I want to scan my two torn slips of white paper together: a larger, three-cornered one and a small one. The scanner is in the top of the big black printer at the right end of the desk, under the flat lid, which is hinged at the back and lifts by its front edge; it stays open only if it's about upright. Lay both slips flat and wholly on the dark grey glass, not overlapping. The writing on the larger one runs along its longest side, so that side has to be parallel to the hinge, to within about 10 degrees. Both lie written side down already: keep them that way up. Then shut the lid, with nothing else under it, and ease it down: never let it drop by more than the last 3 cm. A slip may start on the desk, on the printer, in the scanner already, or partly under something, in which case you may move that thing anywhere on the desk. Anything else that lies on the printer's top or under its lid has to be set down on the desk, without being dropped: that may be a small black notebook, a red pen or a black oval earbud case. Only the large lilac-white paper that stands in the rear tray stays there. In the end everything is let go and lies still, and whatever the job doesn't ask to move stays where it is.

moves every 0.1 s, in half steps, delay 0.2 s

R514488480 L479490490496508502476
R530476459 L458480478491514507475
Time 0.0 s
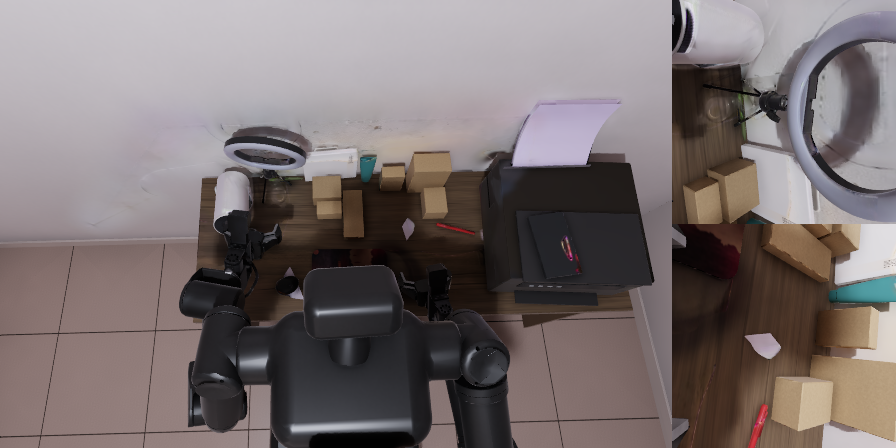C571 R560814320485560579598500518107e577747197 L449782345511559580599498488107e434774230

R559468430e550406457 L458500448484526516481
R577466412e564378455 L480528420478540520495e371428455
R596466402 L505554411470546523500e365414462
R603462403 L518558418468546525500
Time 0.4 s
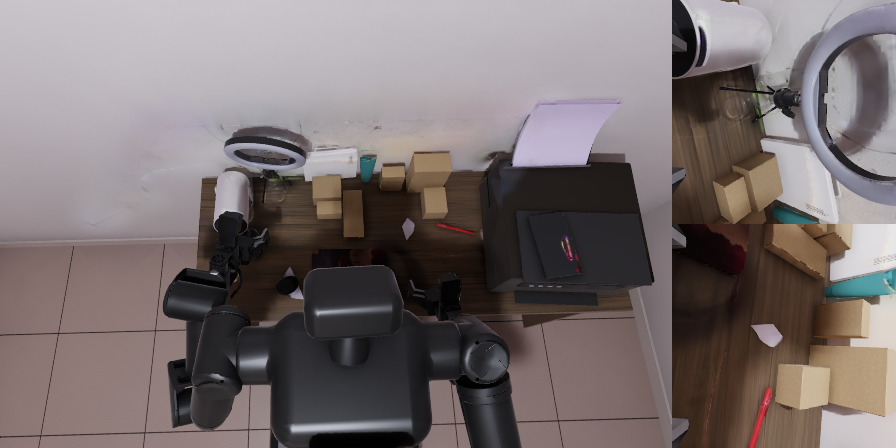C571 R568808312485559580598501518107e581736192 L444782337519566572596502473083e423771231

R618456416e535374484 L535560428470548523500
R623452427e544380499 L543560433470550521500
R624446451493498495500 L546568437468550521500
R627442469491500495500 L545570445470550523500e439462615
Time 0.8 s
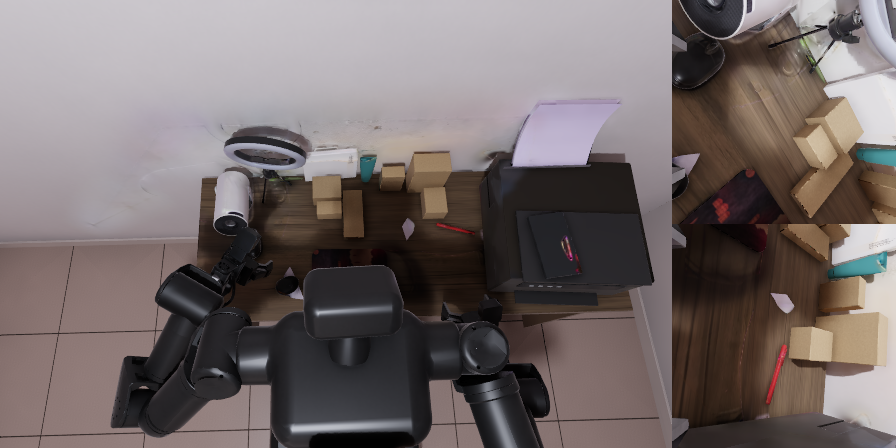C571 R588798296485558580598502518107e587712186 L449793322527583549581508442083e401756232

R627432503479500492500 L545580453472548521500e457468625
R625430521465500490500e578402552 L538588462474544521500
R606424555457496488500e603402580 L528576477481530514500
R600430572450498487500 L517560488489518509500
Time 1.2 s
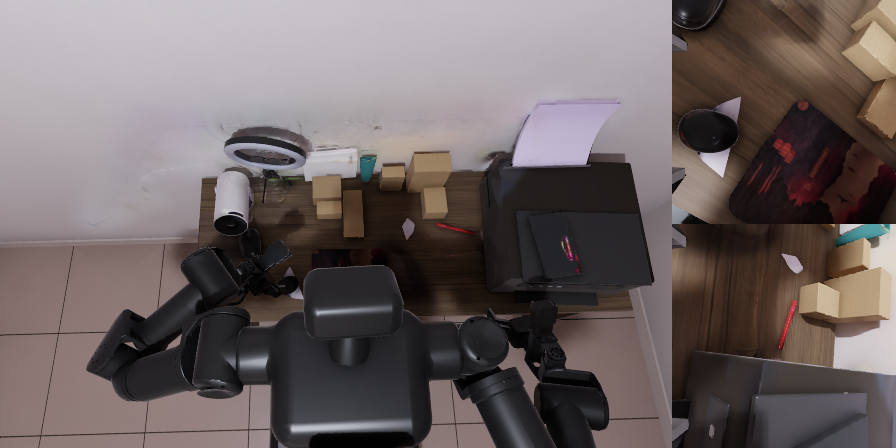C571 R614787291487568573599502515107e597695191 L458808311526594521556503417083e390750251

R584430596450496487500 L506532497496508504500
R581434606452498487500 L502512498e490484517
R566444612461498488500 Le488480515
R556454611469498491500 L494500503
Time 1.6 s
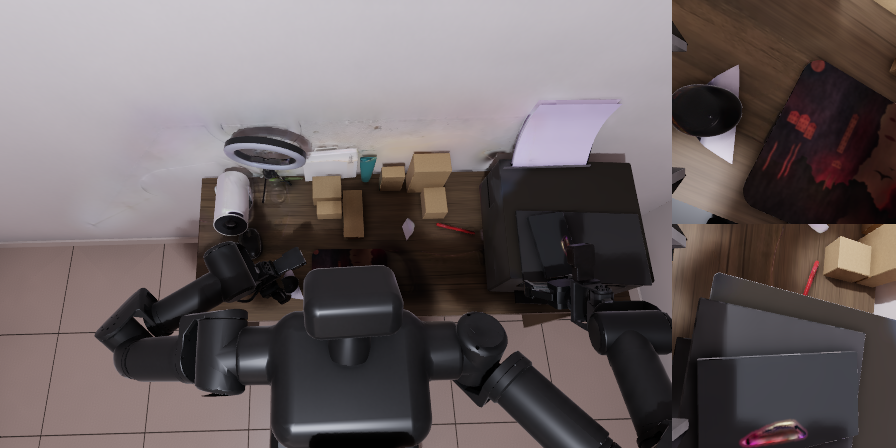C571 R632774305492590544599502513107e618681212 L462818309523597512546500411083e390750262

R535474587481498496500
R521488566492500497500
R509498529
R503500512 Le495490509
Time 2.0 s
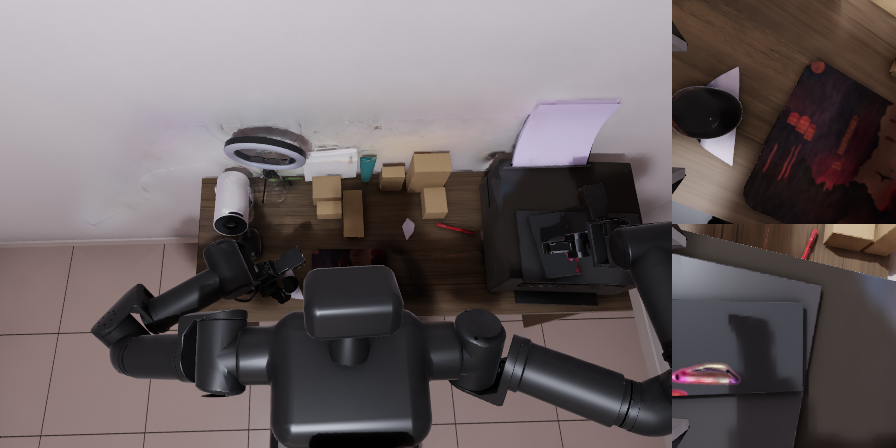C571 R642767324497597525599500514107e632681238 L461818309523597512546500411083e389748264

Le495490509
L496500504
hold
hold
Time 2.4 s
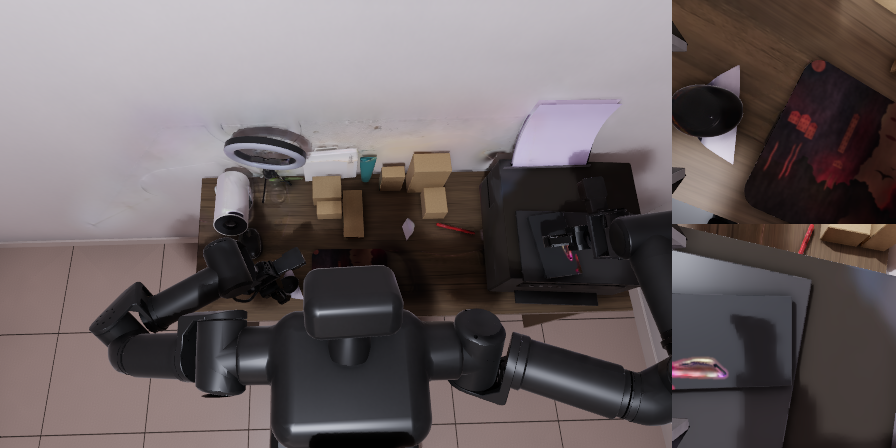C571 R642767326497597524599500514107e634682242 L461818309523597512546500411083e389747265

hold
hold
hold
hold
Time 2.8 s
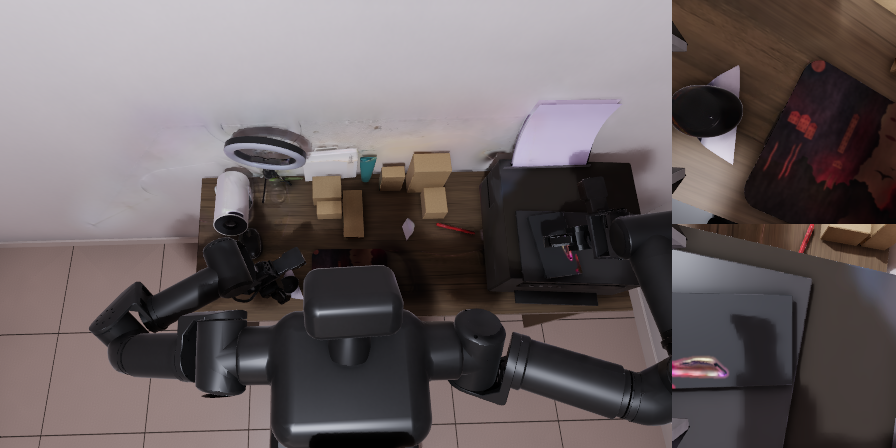C571 R643767326497597524599499514107e634682242 L461818309523597512546500411083e389746265

R502520504 L510518503500502500500
R507542507 L519536506500506500500
R507562507 L520550502
R507570507 L514556501
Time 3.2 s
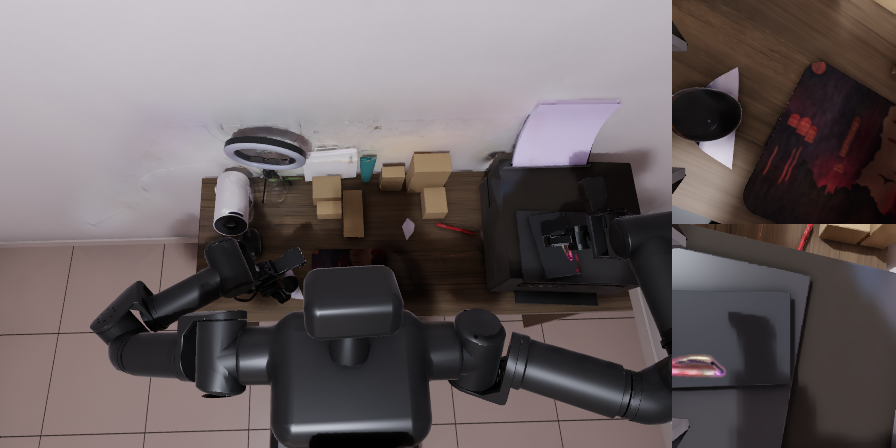C571 R643769327497597525599499514107e634683243 L462820310522597512545501411083e389747265

R502560504 L510548497
R500546502 L508536497e505502510
R500532502 L508526499e501500512
R500528502 L504522502
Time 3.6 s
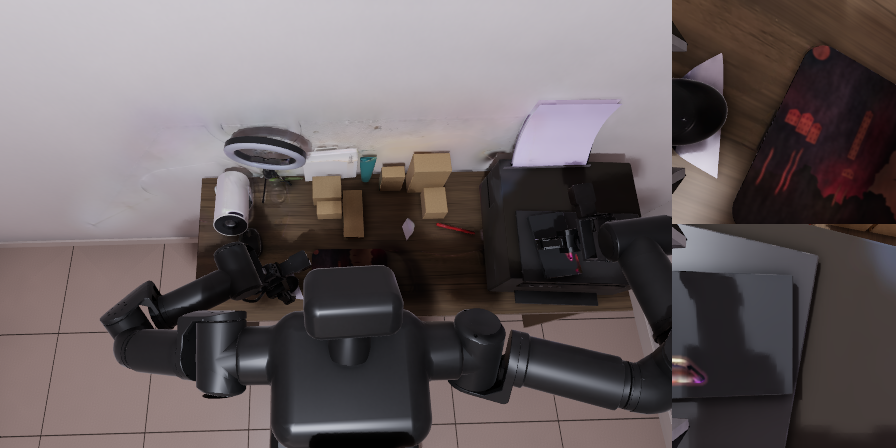C571 R644781329497597525599500514107e636687247 L464830311523597512544500410083e391749267

R500516500 L502514500
R500506498 L504504500
L504500500
L504500500
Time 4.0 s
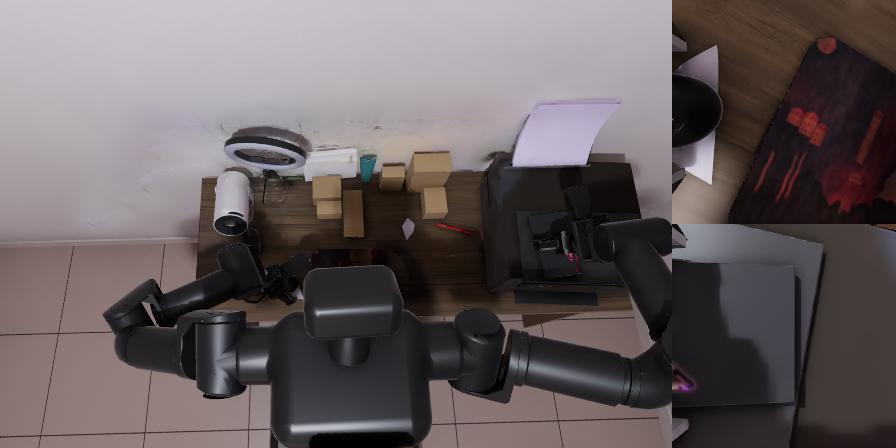C571 R644785329497597524599500514107e636688248 L464833311522597511544500410083e391749268

hold
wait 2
R500500500500500500478 L502500500500500498461
R500500500500500500478 L502500500500500498461
R500500500500500500483 L498500500500500500471
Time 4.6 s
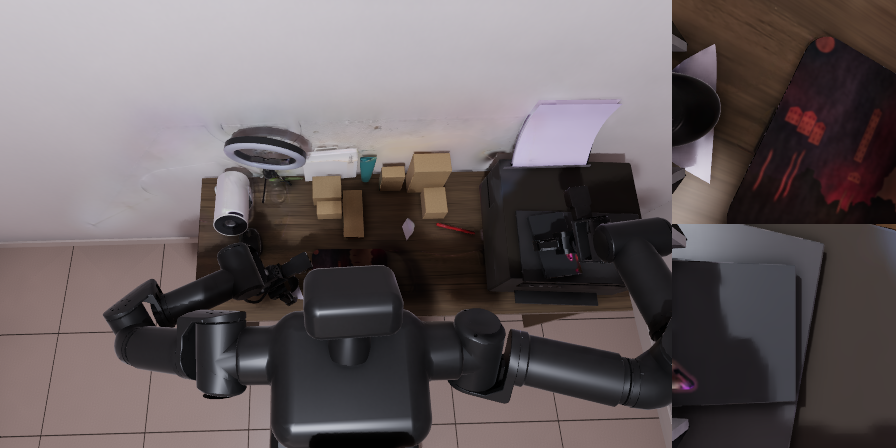C571 R644785329497597524599500514105e636688248 L465833311523597511544500410078e392749268

R498500500500500500490 L496500500500500502490
R498500500500500500490 L496500500500500502493
R500500500500500502490 L498500498500500500493
L498500500500500500492
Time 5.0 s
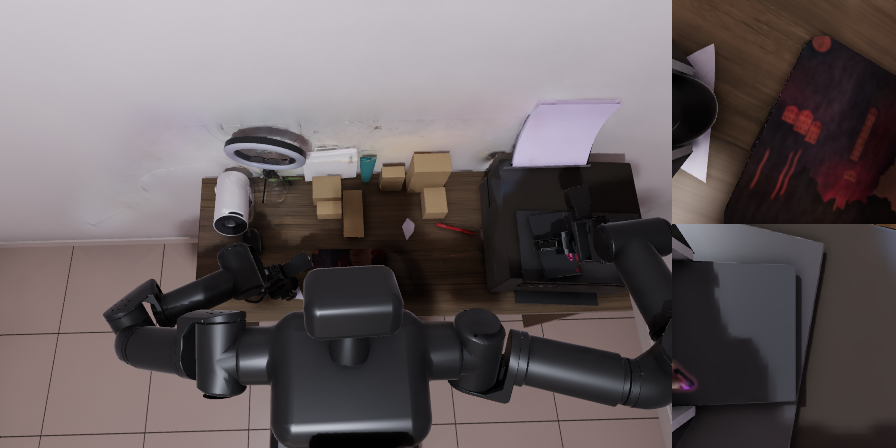C571 R644785329497597524599499514096e636688248 L465833311524597511544500410052e392749268

hold
hold
hold
hold
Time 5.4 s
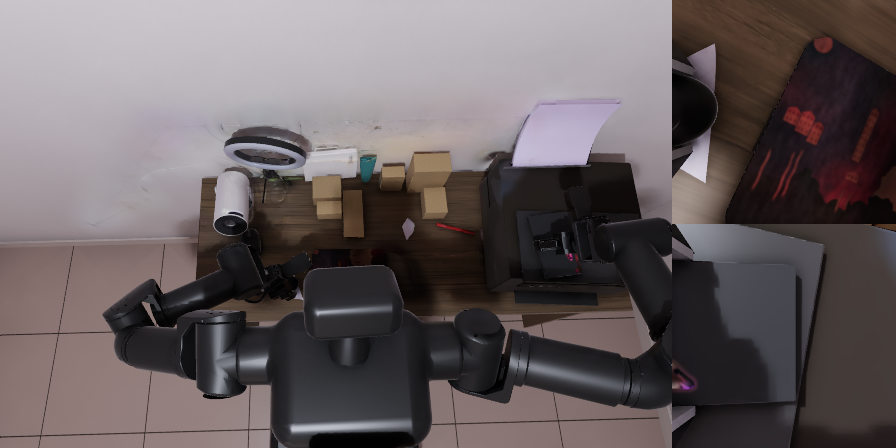C571 R644785329497597524599500514096e636688248 L465833311523597511544500410052e391749268

R500480500 L500486500
R500460500 L500472500
R501450506 L502466504
R499454506 L502468504
R498474504 L502482504
R498488504 L500492502
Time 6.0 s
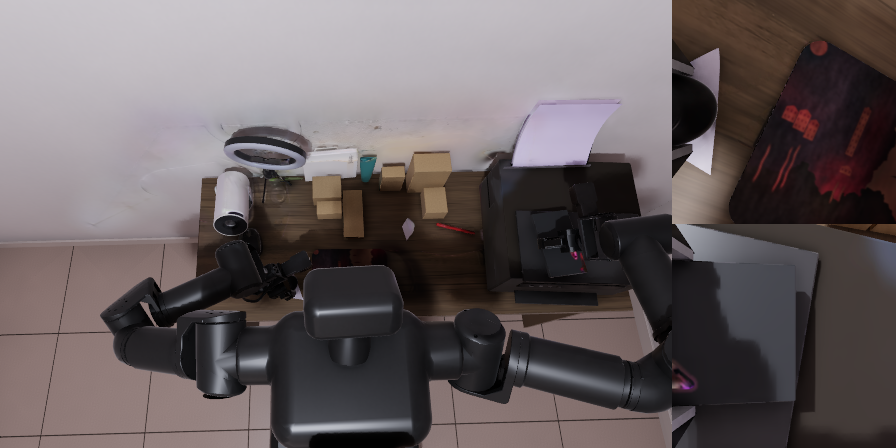C571 R644779328496597524599500513096e636687247 L465829310523597511544500410052e391749269

R498496502
R498496502
R498498502
R498498502
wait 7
R479484506 L480490500500496500490
R455468511 L462478500500492500490
R416462523 L428478501500478500490
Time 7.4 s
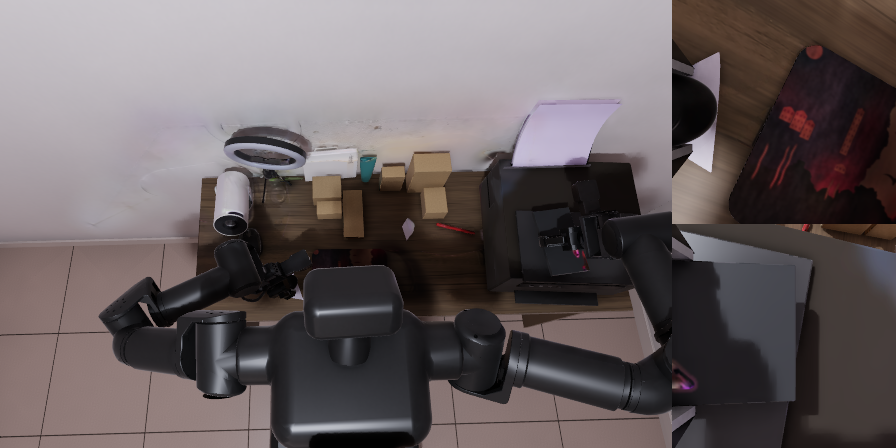C571 R644776329496597524599500513096e636686246 L464827310523597511544500410052e390747268

R388466528502500498490 L405486500500466500490
R366484528502500500490 L393510497500462502490
R362500524 L401530496500462502490
R363532512500502502490 L427540491498472502490
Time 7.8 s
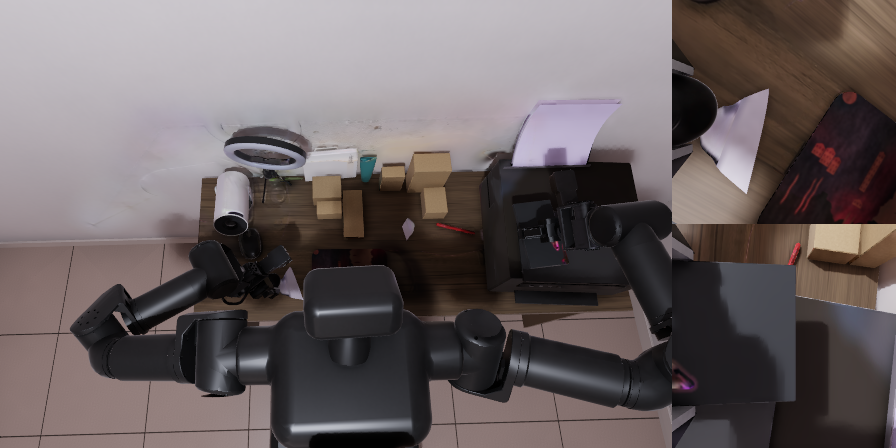C571 R626770333498597525599499511096e636688249 L450823311522596516559500419052e382736261

R366554504498504502490 L447538491498482502490
R382586484 L471532495498492500490
R395604477498502500490 L478530496
R420624466496504500490 L492518497
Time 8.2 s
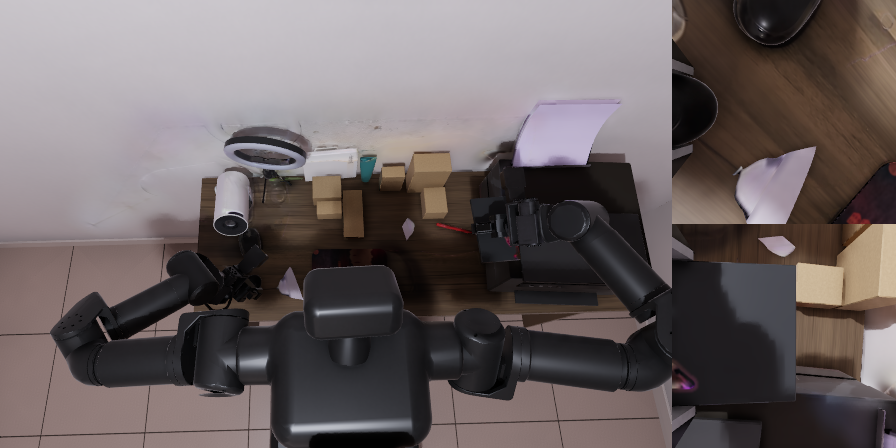C571 R599776336498596526600499508096e637694258 L437829310518596519572500430052e378727257

R431634459496502502490 L500508496
R457640452496504500490 L504502498
R466644447494504501490 L504502498
R485640449494504501490 L504502500
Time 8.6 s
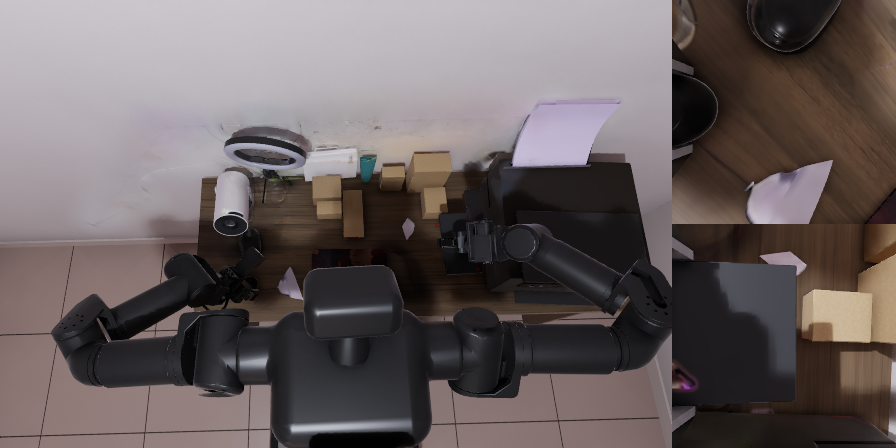C571 R585799332499596528600499506096e637705266 L435832310518597519572500431052e379727257

R493634450494504501490
R504606459
R503582468
R506556481
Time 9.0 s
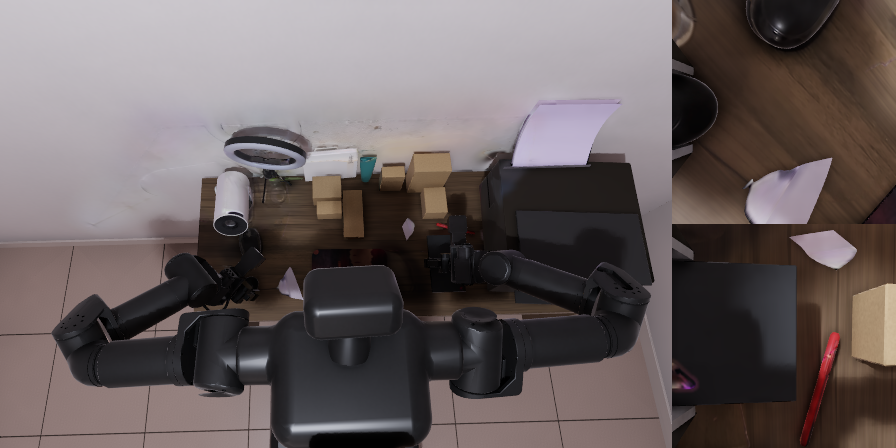C571 R582825325500596526600499503096e636717270 L435832309518597518572500431052e379728257

R504544483
R503526490
R501512494e499498508
R500504496e501494508
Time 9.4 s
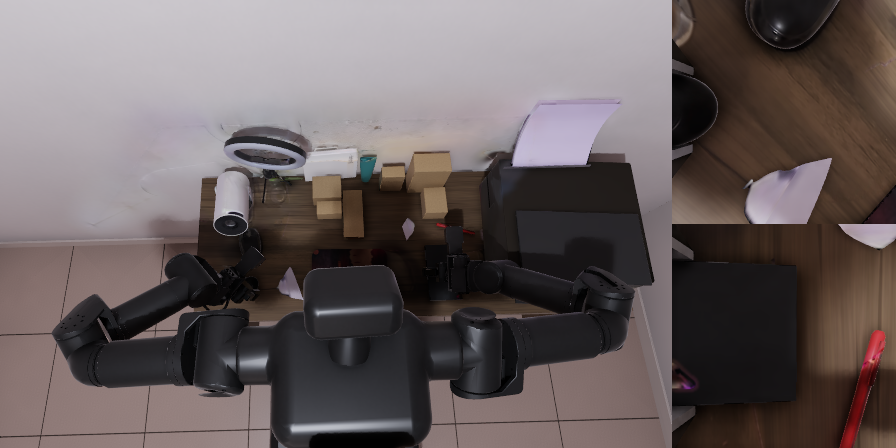C571 R582835322500597525600499503096e634723272 L435832310518597519572500431052e379728257

hold
hold
hold
hold
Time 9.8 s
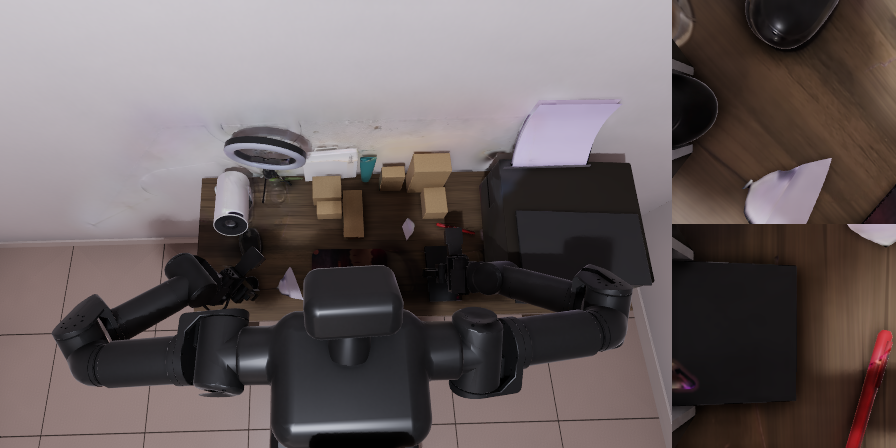C571 R582836321500597525600499503096e634723273 L435832310518597519572500431052e379728257

R502502498500502500514 L500500500500498500522
R502500500500502500511 L500500500500498500522
R500500500500500500509 L500500500500500500517
L498500500500500500505
